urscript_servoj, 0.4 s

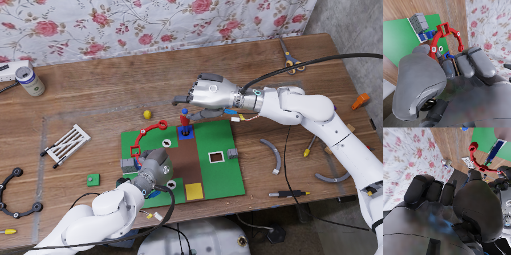R joints -23 -51 -32 -100 -41 44 -1, 542 -15 301, 38 45 -81, -52 -62 -59, 40, tips -71 -140 226, -67 -191 229, -24 -140 128, -9 -151 127, 10 -155 115. L joints 45 63 32 -144 78 -23 -41, 435 118 163, 53 48 -70, 68 -74 1, 17, tips -64 159 206, -63 185 207, -31 151 116, -11 156 108, 6 158 101. Camera 112 38 1037, 45 -8 -89, -17 -98 0
servoj([-0.4024, -0.8902, -0.5560, -1.7394, -0.7166, 0.7635, -0.0142]) # right
rq_move(149) # right
set_thumb([-0.071, -0.140, 0.226]) # right
set_index([-0.067, -0.191, 0.229]) # right
set_middle([-0.024, -0.140, 0.128]) # right
set_ring([-0.009, -0.151, 0.127]) # right
set_little([0.010, -0.155, 0.115]) # right
servoj([0.7807, 1.1002, 0.5664, -2.5161, 1.3596, -0.4049, -0.7132]) # left
rq_move(210) # left
set_thumb([-0.064, 0.159, 0.206]) # left
set_index([-0.063, 0.185, 0.207]) # left
set_middle([-0.031, 0.151, 0.116]) # left
set_ring([-0.011, 0.156, 0.108]) # left
set_little([0.006, 0.158, 0.101]) # left

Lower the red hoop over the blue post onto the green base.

rq_move(140) # right
servoj([0.8117, 1.0982, 0.5851, -2.4971, 1.4153, -0.3880, -0.6670]) # left
rq_move(255) # left
